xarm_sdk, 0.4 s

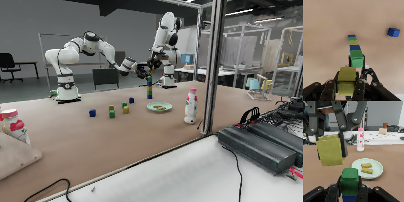R 297 81 173, 96 1 -29, 1 -100 0, 32. L 302 106 240, -32 -10 -94, 1 -100 10, 32. Camera 1441 -610 386, -81 51 -29, 53 85 0
right.set_servo_cartesian([297.3, 81.0, 172.7, 179.9, -73.0, 0.4])
right.set_gripper_position(308)
left.set_servo_cartesian([301.7, 105.8, 240.5, 174.0, 18.4, -1.6])
left.set_gripper_position(307)

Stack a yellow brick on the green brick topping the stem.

right.set_servo_cartesian([297.2, 81.0, 168.6, 179.4, -73.0, 1.0])
right.set_gripper_position(0)
left.set_servo_cartesian([309.7, 86.2, 223.9, 174.2, 18.0, -0.2])
left.set_gripper_position(4)
